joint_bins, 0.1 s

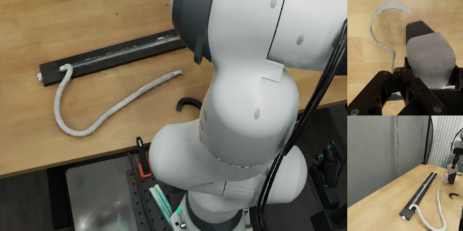R joints -22 -6 -4 -150 -1 144 -27, 384 -186 174, -1 1 -100, -2 100 1, 50. Camera -219 135 1057, 43 -9 -90, -20 -98 0

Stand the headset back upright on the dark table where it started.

132 116 132 125 129 119 135 29
